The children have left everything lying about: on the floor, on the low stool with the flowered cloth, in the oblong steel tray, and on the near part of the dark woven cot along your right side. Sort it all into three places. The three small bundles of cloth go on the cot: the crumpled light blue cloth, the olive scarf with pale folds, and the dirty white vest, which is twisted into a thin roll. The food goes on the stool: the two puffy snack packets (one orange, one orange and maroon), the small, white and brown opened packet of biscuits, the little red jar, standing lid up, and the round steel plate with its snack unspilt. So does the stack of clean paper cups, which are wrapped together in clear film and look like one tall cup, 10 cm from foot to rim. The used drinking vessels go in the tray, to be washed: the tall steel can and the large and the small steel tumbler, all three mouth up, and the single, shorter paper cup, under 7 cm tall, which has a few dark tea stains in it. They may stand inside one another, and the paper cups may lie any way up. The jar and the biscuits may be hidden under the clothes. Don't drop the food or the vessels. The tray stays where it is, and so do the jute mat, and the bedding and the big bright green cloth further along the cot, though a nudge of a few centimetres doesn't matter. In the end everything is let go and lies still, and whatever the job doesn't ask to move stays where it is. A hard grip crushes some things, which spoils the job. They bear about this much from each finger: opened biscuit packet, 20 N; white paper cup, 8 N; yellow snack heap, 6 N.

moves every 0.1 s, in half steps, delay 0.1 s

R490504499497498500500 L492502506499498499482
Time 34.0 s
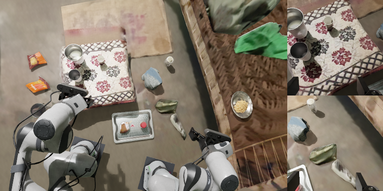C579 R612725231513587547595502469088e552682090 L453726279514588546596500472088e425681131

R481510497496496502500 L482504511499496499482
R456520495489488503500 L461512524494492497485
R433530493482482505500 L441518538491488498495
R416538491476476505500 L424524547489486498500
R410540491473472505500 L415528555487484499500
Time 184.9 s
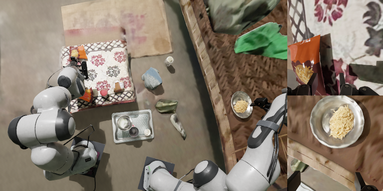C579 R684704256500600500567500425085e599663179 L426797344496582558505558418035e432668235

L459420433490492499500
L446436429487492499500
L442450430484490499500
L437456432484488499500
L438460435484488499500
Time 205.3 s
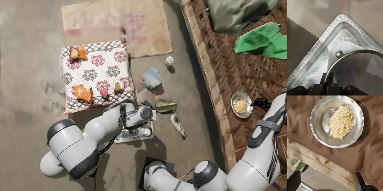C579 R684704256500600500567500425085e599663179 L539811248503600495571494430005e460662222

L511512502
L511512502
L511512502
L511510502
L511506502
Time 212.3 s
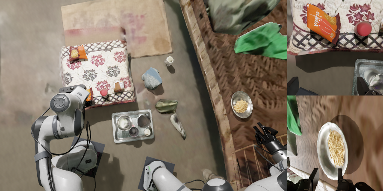C579 R708729236490561579490578438033e600659160 L449752265503600504598496519089e456670143

L470490489490498508500
L473490489490498508500
L474490490490498508500
L474490490490498508500
L478492494492498506500
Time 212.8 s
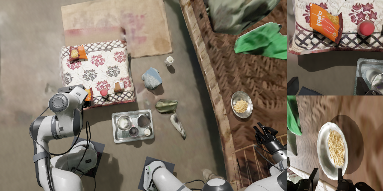C579 R708729236490561579490578438033e600659160 L447751264502600503598498520089e457670143

L486494498493498505500
L494498500
hold
L503504503
L503504503
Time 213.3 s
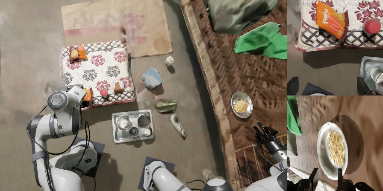C579 R708729236490561579490578438033e601659160 L445750263500600500598500520089e457669144

hold
hold
hold
hold
hold
hold
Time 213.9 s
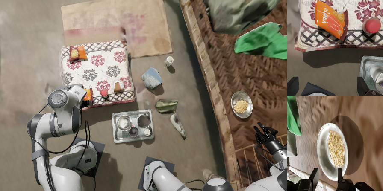C579 R708729237490561579490578438033e601659160 L445750263500600499598500520089e457668145

hold
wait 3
R497502503
R497508506
R496512507
R498516509
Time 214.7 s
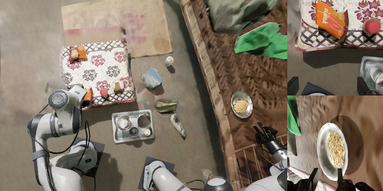C579 R708730237489561578490578438033e601659161 L445750263500600499598500520089e457668145

R498516509
R498518509
R498518509
R498518509
R498518509
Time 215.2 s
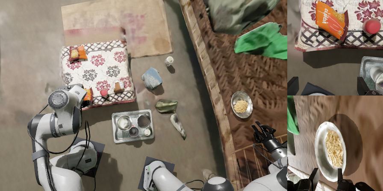C579 R708733238488561578490578438033e602660162 L445750263500600500598500520089e457668145

R498520509
R498520509
R498522509
R496522510
R496522510
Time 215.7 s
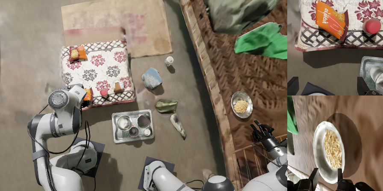C579 R708735240487561578490578438033e603660162 L445750263500600499598500520089e457668145

R495522509
R495522509
R495520509
R495522509
R493522510
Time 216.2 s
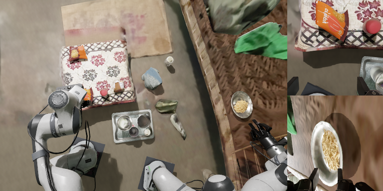C579 R707738241487561578490578438033e604660163 L445750263500600500598500520089e457668145

R493522510
R493524510
R493524510
R495522509
R495522509
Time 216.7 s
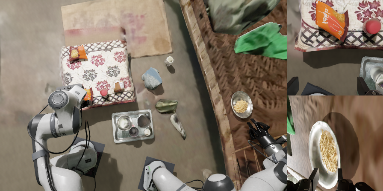C579 R707741243487561578490578438033e604661164 L445750263500600500598500521089e457668145

R493522510
R495522509
R493522510
R495524509
R495522509
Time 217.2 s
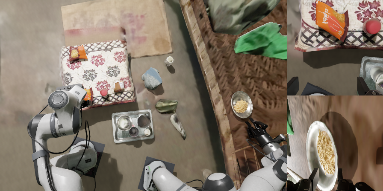C579 R706744244487561578490578438033e605661165 L445750263500600500598500521089e457668145

R493524507
R495524506
R495524506
R495524506
R495526506
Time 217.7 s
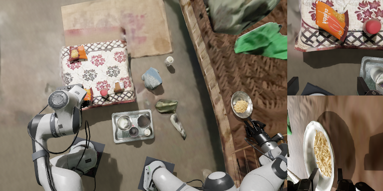C579 R706746245487561579490578438033e606662166 L445750263500600500598500520089e457668145

R496524504
R494524503
R496524502
R496522502
R496524502
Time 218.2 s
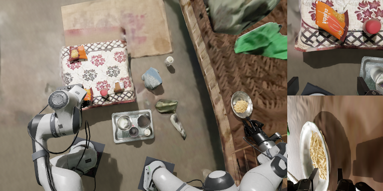C579 R706750245487560579490578438033e606662167 L445750263500600500598500520089e457668145

R496526502
R494524500
R494526500
R494526500
R500500500500500500500
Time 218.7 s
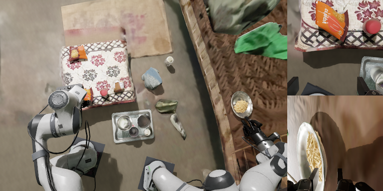C579 R706751246487560579490578439033e607663167 L445750263500600500598500520089e457668145

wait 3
R497498506
R495496512499502499500
R493496526
R492494539499504499500
R493496543499506499500
R499498543499506499500
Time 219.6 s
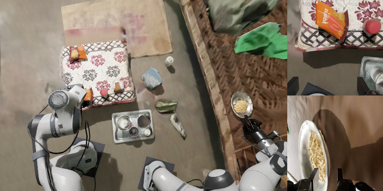C579 R705751250487560579491579439033e607663168 L445750263500600500598500520089e457668145

R502498534499506499500
R505500527499506499500
R506502517499506499500
R509502511499508499500
R507506504499508499500
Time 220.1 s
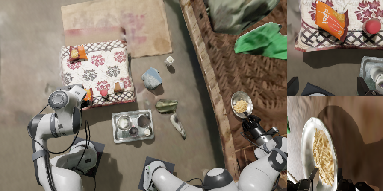C579 R704751254487560579491579439033e607663169 L445750263500600500598500520089e457668145

R507508501497506500500
R504512498497506500493
R503514497497506500493
R503514494499506499487
R502514491499506499492
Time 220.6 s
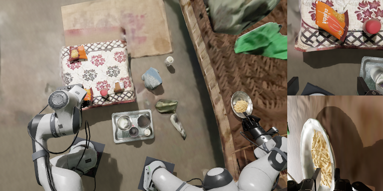C579 R705752253487560579491578438022e607663169 L445750263500600500598500520089e457668145

R501512493500506500487
R501510493500506500493
R500506494500506500494
R500504494
R500504494
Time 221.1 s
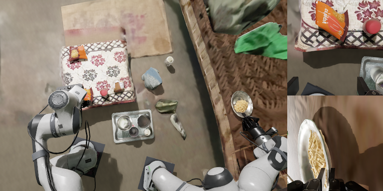C579 R705753253488560579490578438011e607664170 L445750263500600500598500520089e457668145

R500504494
R498502496
R496500496
R494498497
R494496497
R493496499500500497488
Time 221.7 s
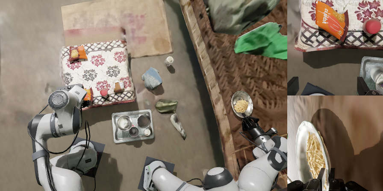C579 R705754253489560579489578439011e607663169 L445750263500600500598500520089e457668145

R493496499500498497488
R494498500499498499489
R496502499
R496506499
R497506497
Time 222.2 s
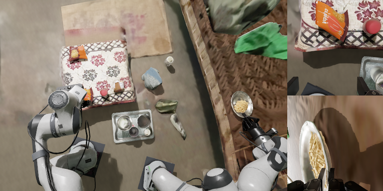C579 R705752253490560579489578439010e606663169 L445750263500600500598500520089e457668145

R497506497
R497506497
R497506497
R497498497
R497490497
R500472500500498500490
R503452500
R507434501504500501490
R512420505506502503490
